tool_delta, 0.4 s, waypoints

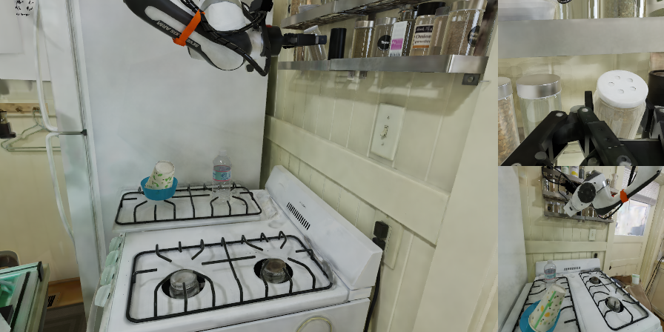R 181 -84 846, 97 -10 24, 24 3 -97, 44. Camera 470, 2 32 95, 100 -6 0

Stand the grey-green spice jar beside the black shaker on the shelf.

R490495521501461497459
